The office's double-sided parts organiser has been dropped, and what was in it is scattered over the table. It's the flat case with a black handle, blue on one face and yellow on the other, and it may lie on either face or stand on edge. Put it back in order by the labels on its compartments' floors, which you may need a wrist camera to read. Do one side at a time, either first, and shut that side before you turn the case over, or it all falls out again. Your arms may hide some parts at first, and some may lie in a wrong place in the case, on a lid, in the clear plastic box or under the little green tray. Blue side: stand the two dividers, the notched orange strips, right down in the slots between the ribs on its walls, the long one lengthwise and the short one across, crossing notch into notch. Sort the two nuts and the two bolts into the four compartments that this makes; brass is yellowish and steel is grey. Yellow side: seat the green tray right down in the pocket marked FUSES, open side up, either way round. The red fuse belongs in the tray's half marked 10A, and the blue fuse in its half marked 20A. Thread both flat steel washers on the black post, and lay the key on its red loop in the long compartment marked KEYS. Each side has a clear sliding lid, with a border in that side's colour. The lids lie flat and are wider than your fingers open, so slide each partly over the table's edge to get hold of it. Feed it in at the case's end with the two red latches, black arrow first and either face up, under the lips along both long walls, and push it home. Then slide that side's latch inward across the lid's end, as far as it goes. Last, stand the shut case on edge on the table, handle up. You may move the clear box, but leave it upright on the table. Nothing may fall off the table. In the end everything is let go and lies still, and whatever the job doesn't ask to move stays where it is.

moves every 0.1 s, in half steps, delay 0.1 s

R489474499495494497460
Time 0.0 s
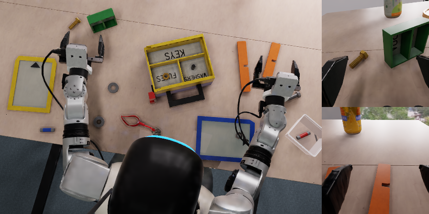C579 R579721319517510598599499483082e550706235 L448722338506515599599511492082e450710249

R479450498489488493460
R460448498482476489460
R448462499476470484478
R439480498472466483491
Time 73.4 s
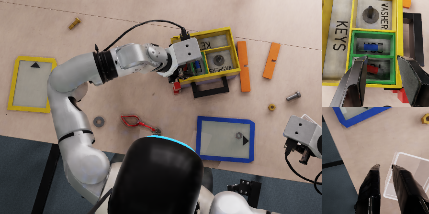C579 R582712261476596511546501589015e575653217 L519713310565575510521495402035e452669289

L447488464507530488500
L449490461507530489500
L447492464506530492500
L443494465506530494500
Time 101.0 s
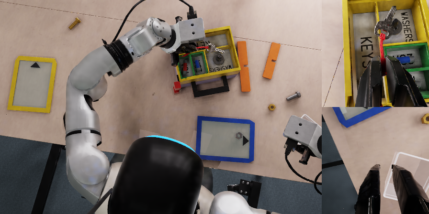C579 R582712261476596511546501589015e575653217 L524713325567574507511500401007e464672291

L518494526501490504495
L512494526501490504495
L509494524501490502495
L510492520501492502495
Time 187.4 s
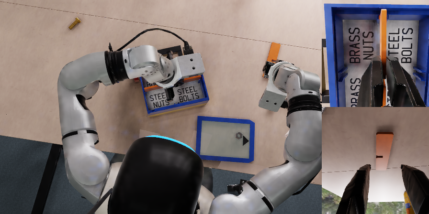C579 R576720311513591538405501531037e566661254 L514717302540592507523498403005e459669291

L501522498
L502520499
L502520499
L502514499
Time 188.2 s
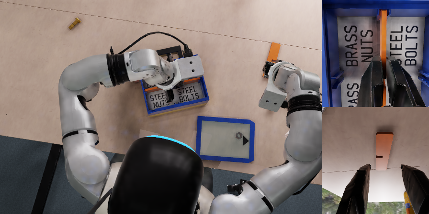C579 R576720311513591538405501531037e566661254 L514721302540592507522498403005e459671291

L499504498
hold
hold
hold
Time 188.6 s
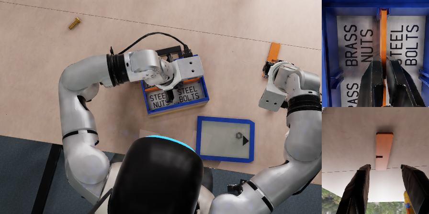C579 R576720311513591538405501531037e566662254 L514722302539592507522498403005e459671290

R501520504500498500507
R500538508500498500507
R504536505
R511534501
R511532501
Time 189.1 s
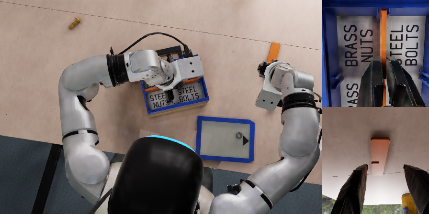C579 R575725312512591539404499529044e564664256 L514722302539592507522498403005e459671290

R509536502
R512526498
R511522497
R511520497
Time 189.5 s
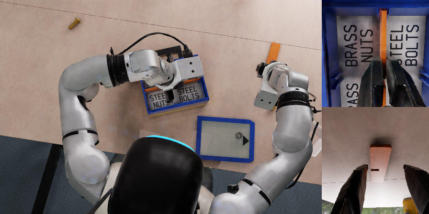C579 R575729313512591539405499530044e563667258 L514722302539592507522498403005e459672290

R507522496
R510522497
R509524495
R509518495
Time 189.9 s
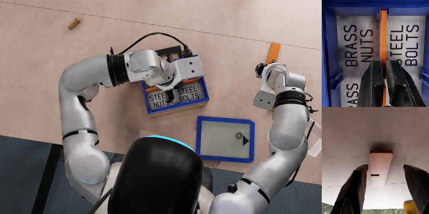C579 R575732314511591539405499530044e561669259 L514722302539592507522498403005e459672290

R510512493
R508508493
R508508493
R508508491
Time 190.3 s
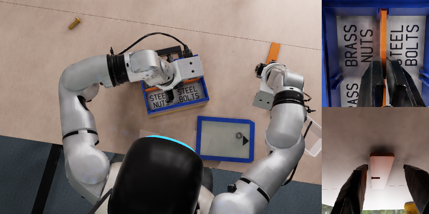C579 R575733314512591540405499530044e560670260 L514722302539592507522498403005e459672290

R508508491
R506506492
R505504494
R503502495
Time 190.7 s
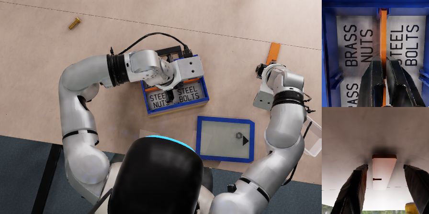C579 R576733314512591539405500530044e560670260 L514722302539592507522498403005e459672290

R501502496
R501504498
R499502498
hold
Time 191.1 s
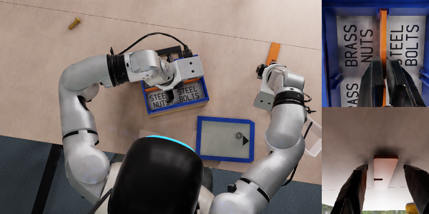C579 R576733314512591539405500530044e560670259 L514722302539592507522498403005e459672290

R498502499498500501460
R498502499498500501460
R498502501498500501470
R498502501501500502477
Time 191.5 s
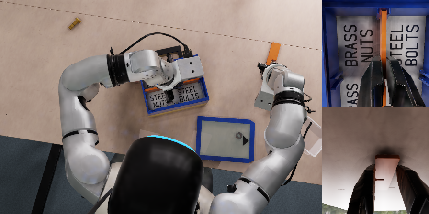C579 R576733314513591539405500531025e560670260 L514722302539592507522498403005e459672290

R498502499500500500477
R498502499500500500477
hold
hold
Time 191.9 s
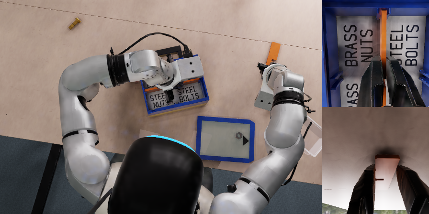C579 R576733314513591539405501530025e561670259 L514722302539592507522498403005e459672290

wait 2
R492474500505498503490 L502500499499500498514
R484446501514496504490 L500500500499500498513
R463436509530490508490 L501500502499500498510
R446432529547486509490 L502496506
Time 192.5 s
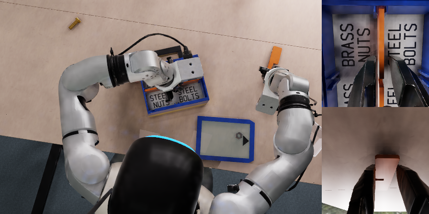C579 R577731310512591539405500530025e565668255 L514722301540592506522497402015e459672290

R435440534553482509490 L500470506
R434444530553482509490 L500444506
R438440531555484508490 L507430510497494490500
R443438532555484508490 L515434514492492480500
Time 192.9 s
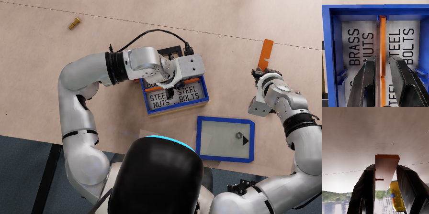C579 R568725312503580560403488521025e572666246 L515716303541591508522498402016e459669291

R445436531557484510490 L523446522489486470500
R444434529557484510490 L532452530489486464500
R446430529559484509490 L537458533488484460500
R445428527559484507490 L534464536488484460500
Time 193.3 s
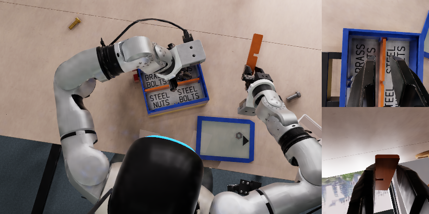C579 R559720314494562578403479509025e574668241 L519708306555584505527488404016e457667291

R447428526559484507490 L533464540488482460500
R444426523557484510490 L533462540490482459500
R442426522557484510490 L533460540489482457500
R445426519557484510490 L534460538489484457500
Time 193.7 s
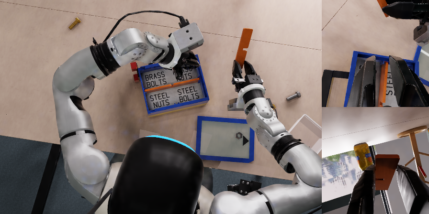C579 R551715316485539591404474495025e574673240 L524703312571570506533474409016e456669290

R463440515543488506490e494530500 L536460537489484457500
R485452513528494502490e497516497 L536460537490484459500
R498460513517498501490 L533462534490484461500
R495466512513498500490 L528464529491486465500
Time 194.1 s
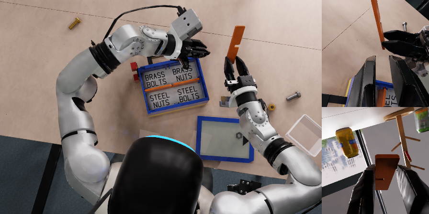C579 R546710317479523595405472486025e573678239 L530698318584553510535461415016e457673290

R496472507511500501490 L522468523491490469500
R497474505511500501490 L515476514494494481500
R497476505509500502490 L512480511495496485500
R499484502 L513482509495496485500
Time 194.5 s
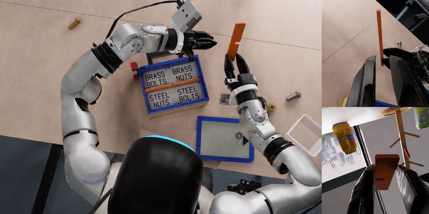C579 R545708318479519596405473485025e573678239 L533695322590541514534453419016e458675290

R499492502 L515480508495496483500e512516498
R501494502 L513482509495496483500
L512482511497496484500
L508482514498494486500
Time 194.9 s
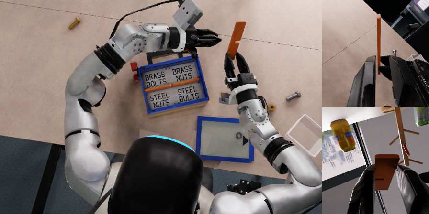C579 R545707318479518596405472484025e573678239 L535693324593533515532447421016e460677289

L509486508499498490500
L505490503
L502494499
L503492497
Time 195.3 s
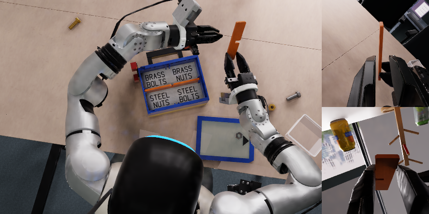C579 R545707318479518596405472484025e573678239 L536692325594529517531445423016e461678289

L503494497
L503494497
L501494498
L501496498
hold
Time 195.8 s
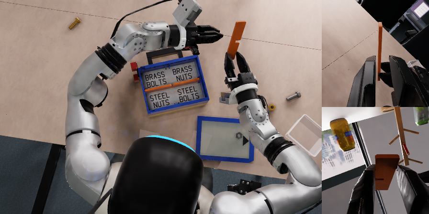C579 R545706318478517596405473484025e573677239 L536691325594529516530445422016e461678289

hold
hold
L517506507502498499510
L531510512501500498510
L536514514503498497506
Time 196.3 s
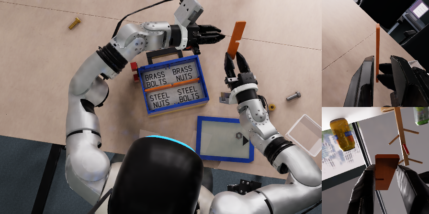C579 R545706318478517596405473484025e573677239 L538691325595527516529445422022e462678289

L525520513
L520518511
L517514507
L516512506
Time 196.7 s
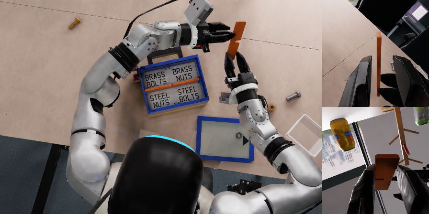C579 R545706318479517596405473484025e573677239 L543692327595525517529445421025e468678290

L516512504
L516512504
L514514504
L511512503
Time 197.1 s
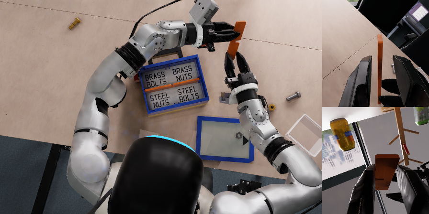C579 R545706318479517596405473484025e573677239 L546693327595525517529445421025e471677289

L507510502
L502508499
L499508498
L499506498
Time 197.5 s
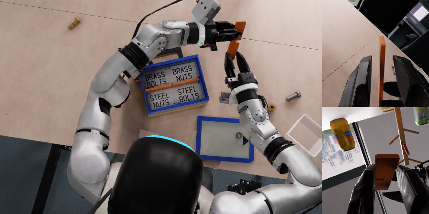C579 R545706318479517596405473484025e573677239 L547693328595525517529445422025e473677289

L499508498
L500508500
hold
hold
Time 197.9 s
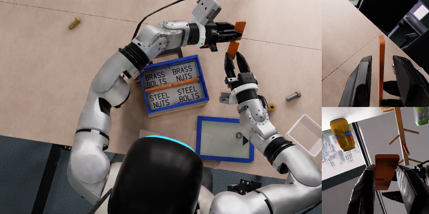C579 R545706318479517596405473484025e573677239 L547694328595526517529446421025e473677289

hold
hold
L501500498500502500475
L500498500500500500475
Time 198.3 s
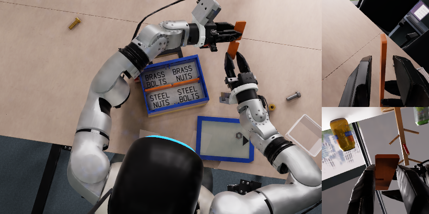C579 R545706318479517596405473484025e573677239 L547694328595526517529446421014e473677289

L500500500500500500487
hold
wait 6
R500500500500500500514
R500500500500500500514
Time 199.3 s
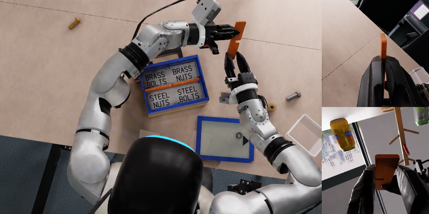C579 R545706318479517596405473484025e573677239 L547694328595527517529446421004e473677289

R500500500500500500512
hold
hold
hold
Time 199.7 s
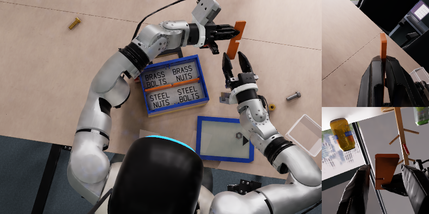C579 R545706318479517596405473484037e573677239 L547694328595527517530446421004e473677289

hold
R503498476
R509494453
R509492434
R502494430
R496498453
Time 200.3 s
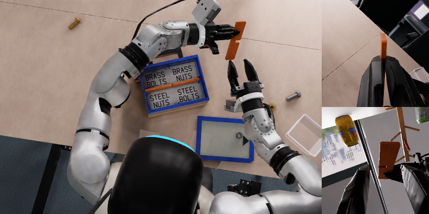C579 R548704311480517597405473485037e575675234 L547694328595527517529446421004e473677289

R491502476
R492514475480498498500 L492498488508512506497
R500524458464498492500 L487498477519522513497
R500532446451498490500 L482502468525530520497
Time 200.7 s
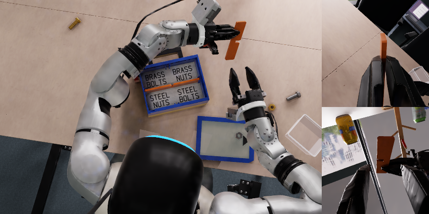C579 R549703306480520596404474485037e576671230 L547694327595527515527448419004e473676290

R495538443448498493500 L479506465526532524497
R495540441448500493500 L479506465526532524497
R496540439447500491500 L477508465526532524497
R498540438445500492500 L478510467524532524496
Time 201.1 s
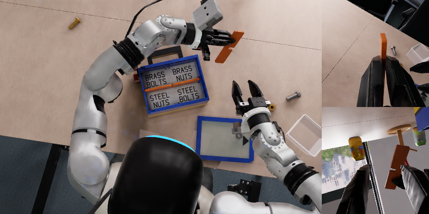C579 R550706298482545587403478492037e577661225 L544693321593536501515464408005e470672291

R500538437445500492500 L474510470524530524496
R500536437447500491500 L473510473524530524496
R502536437447500491500 L472512475523530522496
R502536437447500491500 L472512477523530522496
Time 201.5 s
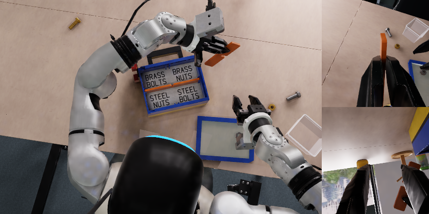C579 R551709289486569572401483497037e576656222 L540693315587548489499480402005e468668291

R504534436445502492500 L471512480523530522496
R506532436447502489500 L469512482524530524496
R506532436447502489500 L470514484524530524496
R506530436447502491500 L469514486524530524496
